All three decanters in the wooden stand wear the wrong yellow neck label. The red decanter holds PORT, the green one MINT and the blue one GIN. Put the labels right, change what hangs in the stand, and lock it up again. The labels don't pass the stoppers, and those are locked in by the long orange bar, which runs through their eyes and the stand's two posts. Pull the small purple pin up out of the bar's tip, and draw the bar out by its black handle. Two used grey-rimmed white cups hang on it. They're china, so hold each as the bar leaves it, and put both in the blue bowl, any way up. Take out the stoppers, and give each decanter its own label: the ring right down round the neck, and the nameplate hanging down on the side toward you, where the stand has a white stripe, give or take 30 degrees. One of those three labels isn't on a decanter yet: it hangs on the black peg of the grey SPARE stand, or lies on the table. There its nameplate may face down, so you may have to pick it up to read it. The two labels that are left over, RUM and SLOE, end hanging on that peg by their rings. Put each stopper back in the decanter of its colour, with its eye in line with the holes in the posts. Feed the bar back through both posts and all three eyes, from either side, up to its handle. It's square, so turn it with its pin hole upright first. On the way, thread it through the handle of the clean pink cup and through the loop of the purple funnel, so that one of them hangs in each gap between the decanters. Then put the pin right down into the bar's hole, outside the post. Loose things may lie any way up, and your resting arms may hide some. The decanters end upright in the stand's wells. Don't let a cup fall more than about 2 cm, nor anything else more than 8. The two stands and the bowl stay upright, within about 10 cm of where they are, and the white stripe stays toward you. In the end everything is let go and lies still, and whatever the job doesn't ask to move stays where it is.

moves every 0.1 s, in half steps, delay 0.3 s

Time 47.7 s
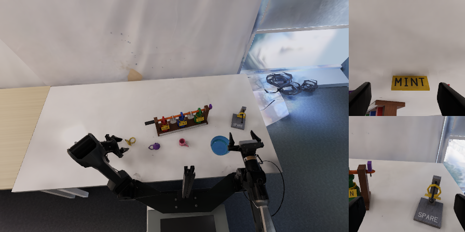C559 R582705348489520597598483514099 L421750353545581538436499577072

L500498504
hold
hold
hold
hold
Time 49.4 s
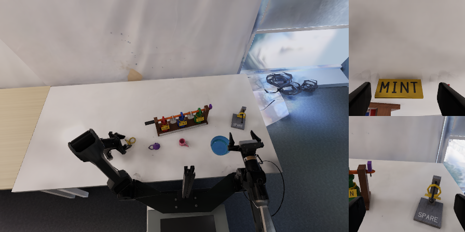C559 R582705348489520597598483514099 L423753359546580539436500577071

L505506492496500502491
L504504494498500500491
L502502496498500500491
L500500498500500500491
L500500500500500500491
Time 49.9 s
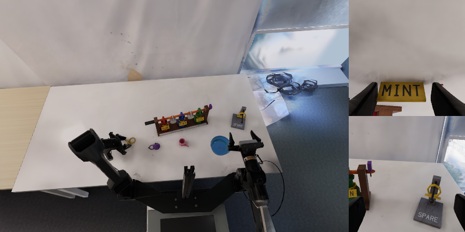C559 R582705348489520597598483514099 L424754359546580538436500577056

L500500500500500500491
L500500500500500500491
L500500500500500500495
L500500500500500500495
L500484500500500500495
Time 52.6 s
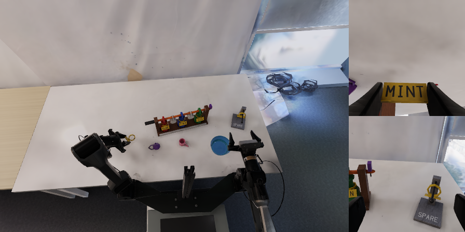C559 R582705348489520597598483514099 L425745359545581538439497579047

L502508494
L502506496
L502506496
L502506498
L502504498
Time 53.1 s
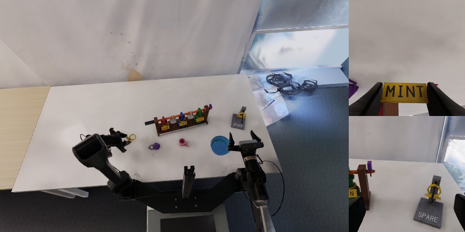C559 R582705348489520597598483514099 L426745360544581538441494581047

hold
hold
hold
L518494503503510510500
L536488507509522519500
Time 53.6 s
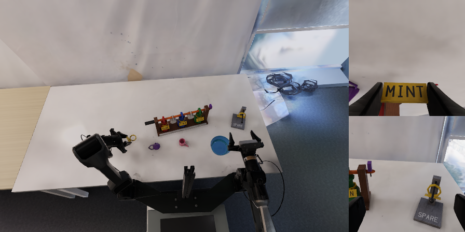C559 R582705348489520597598483514099 L427746359544582538441494581047

L552486506512530525500
L556486504514534527500
L556488504514536529500
L554488504514536529500
L552490504516536529500
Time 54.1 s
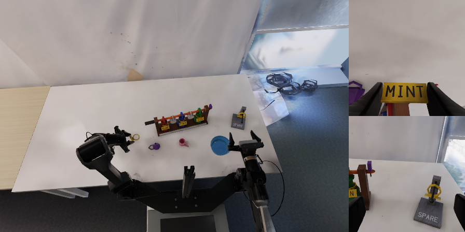C559 R582705348489520597598483514099 L433744360540584537452485587047

L552490502516536529500
L552492504518536527500
L552490506520536528500
L552490508522534528500
L553490510524534528500
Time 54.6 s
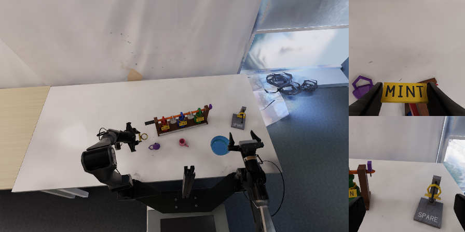C559 R582705348489520597598483514099 L446741361533587537480468593047

L553490514524534526500
L553490514526536526500
L555490514528536526500
L557488516530536526500
L557488518530534524500
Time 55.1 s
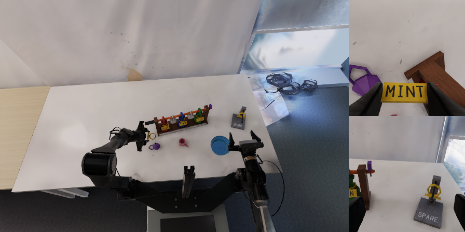C559 R582705348489520597598483514099 L459739362529586542509454588047

L559488519530534524500
L559490521530534524500
L561490521530534522500
L562490523532534523500
L564488525532534523500
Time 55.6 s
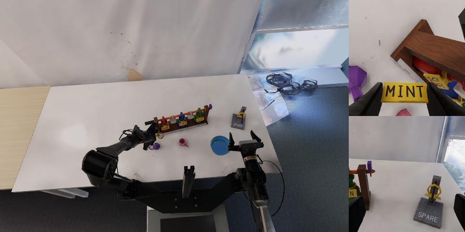C559 R582705348489520597598483514099 L472738362528582551538442572047

L564490525535534521500
L566488525535534521500
L568488523535534519500
L570486523535534521500
L571488521535534521500
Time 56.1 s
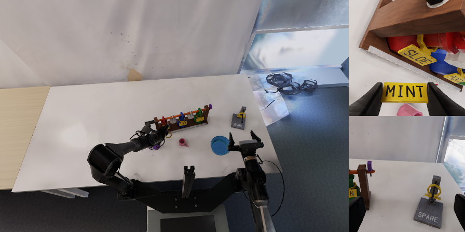C559 R582705348489520597598483514099 L485738363529576558562439549047

L571488521535534521500
L569488521535534519500
L571486521535536519500
L575486520535536519500
L577486520535538517500
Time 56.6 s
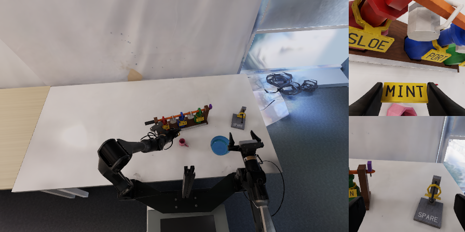C559 R582705348489520597598483514099 L497738364534568565578441520047

L577486518535538517500
L577486518535538517500
L577486518537538515500
L577488518537538515500
L577488516535540513500
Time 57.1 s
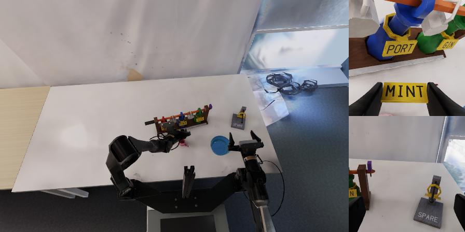C559 R582705348489520597598483514099 L510738366543560568586451489047

L577488516535540513500
L577490514535540513500
L575492514535540513500
L573494514535540513500
L571496511533540513500
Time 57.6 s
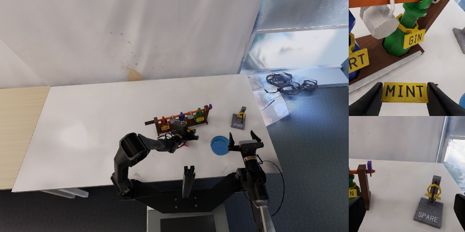C559 R582705348489520597598483514099 L523739367554552566584466458047

L569498513533540513500
L561500513531536510500
L547496512526528506500
L537496513524522504500
L533496517520518502500
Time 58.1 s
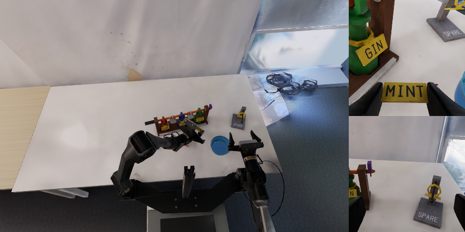C559 R582705348489520597598483514099 L535741368567546559571484431047

L529496516518516501500
L519498513512510499500
L513502513508506499500
L509506513506502496500
L507506513506502496500
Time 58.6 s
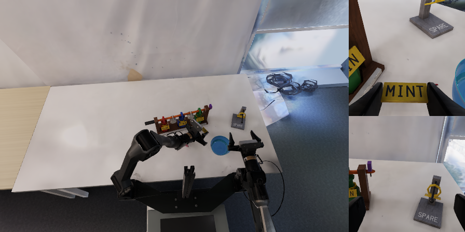C559 R582705348489520597598483514099 L541744368573543553561495421047

L507504513506502496500
L507498513504500496500
L507494513504500496500
L507492513504500496500
L507490513504502496500
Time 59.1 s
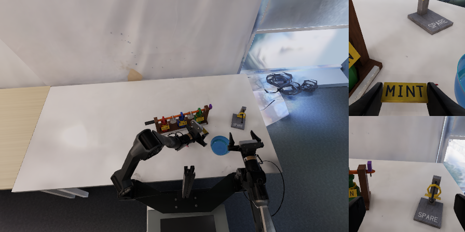C559 R582705348489520597598483514099 L541747368573543553560497420047

L507490513504502494500
L507490513504500494500
L505492510
L504494506
L502496504
hold
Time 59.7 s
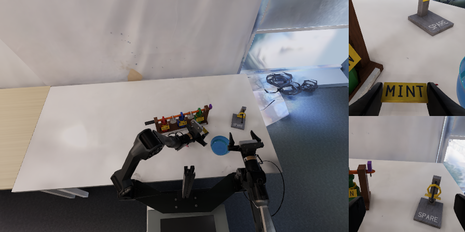C559 R582705348489520597598483514099 L542746369574542553559498419047

hold
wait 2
L502512498500500500509
L504522498
L504520498
L504510498
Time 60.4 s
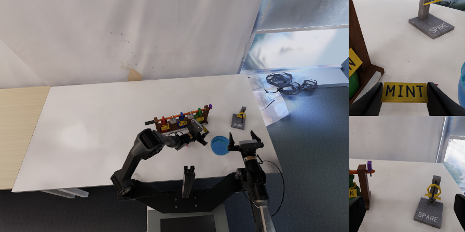C559 R582705348489520597598483514099 L542746370574541553559498420047

L496512494498500506500
L489516489495500508500
L485520487489500515500
L481524485482500525500
L479530482475500534500
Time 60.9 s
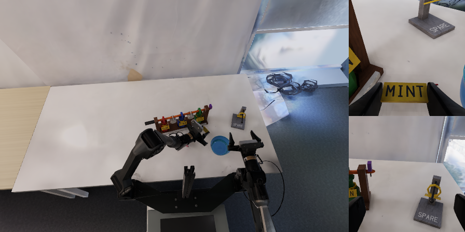C559 R582705348489520597598483514099 L543747370575539554559498419047

L479534480471500540500
L478538478469500544500
L474544476466500546500
L470550476464500547500
L466554475464500549500
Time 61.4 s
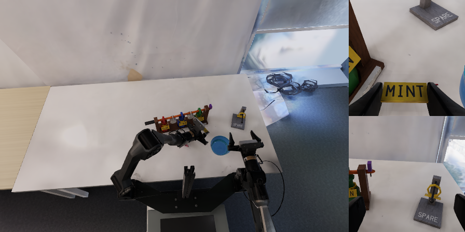C559 R582705348489520597598483514099 L542747370569552550560498420047

L462556473462500551500
L462562467460504551500
L463564463460500547500
L461568463464500545500
L459568463471500538514
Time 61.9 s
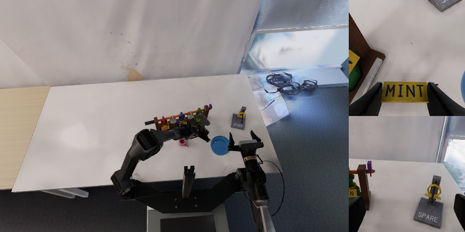C559 R582705348489520597598484514099 L542746371556572541560500420048

L457566463478500530510
L464556469484502521500
L483522483493500510500
L491510487496502506500
L491510487496500506500
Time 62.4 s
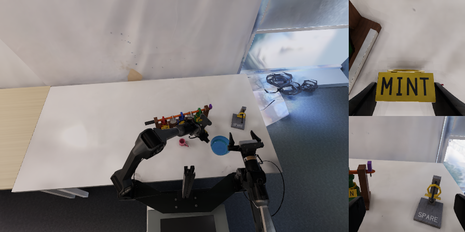C559 R582705348489520597598484514099 L538753367540587529561499420058

L491508489496500506500
L493506491
L496504494
L498502496
hold
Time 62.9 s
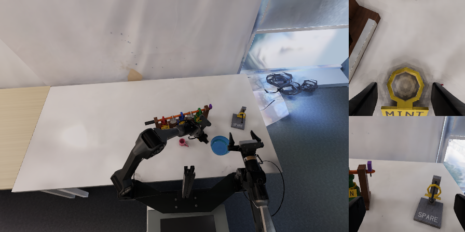C559 R582705348489520597598484514099 L537755366537589527561499421058

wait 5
L498490498
L494482494
L491474491
L490466493
L482458495504504494500
L470454494507508492500
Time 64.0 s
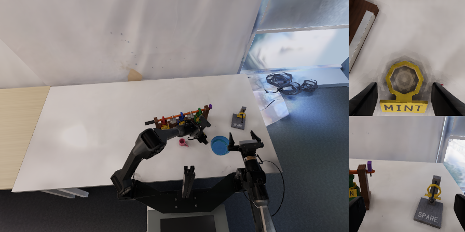C559 R582705348489520597598484514099 L535755365536590526561499421058

L448454498515512489500
L435454507523514486500
L449464514521510486500
L444470518527510488500
L436474519533510490500
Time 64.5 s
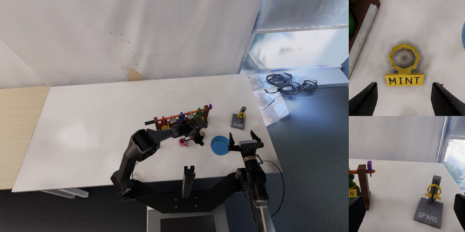C559 R582705348489520597598484514099 L529748361539588527556501417058

L444478520531506492500
L438480519535506495492
L430480519536504497492
L440480518532504498495
L435478517534504503500
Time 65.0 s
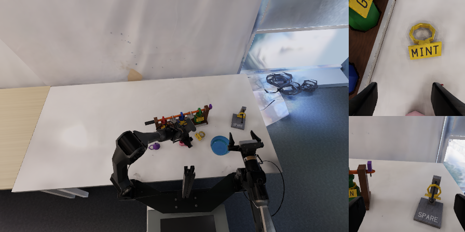C559 R582705348489520597598484514099 L516746362545581536548512413057

L429476515538504507500
L439478513534504507500
R493492517492498501500 L433476515535498511500
R485482533484494503500 L425474514537496513500
R486476531488494501500 L437476515531494512500
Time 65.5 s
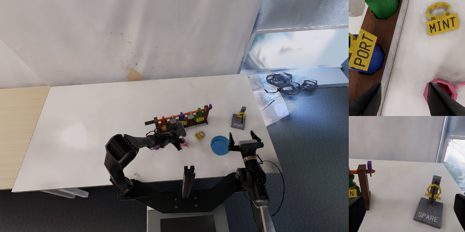C559 R582705348489520597598484514099 L502744362545574549542531415050

R478470546490492503500 L441476516527492512500
R471476562488490503500 L443472516527490514500
R469476570488490503500 L441474514527490516500
R462482573496490506460 L441474512525490518500
R458494577500492506460 L443472510525488520500
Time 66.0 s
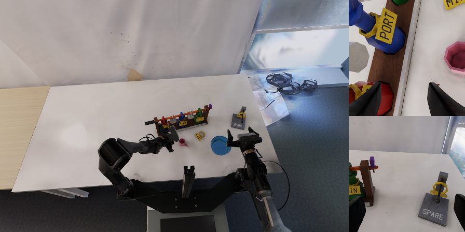C559 R579705354486532594597487520099 L490742362539568562538550422050

R456502579502492506460 L445472508525488520500
R454508577504494506462 L445472506522486522500
R454512575506498504474 L445472506520486522500
R452516575508498505490 L445470506520486524500
R470504554508500503500 L460478505515488517500
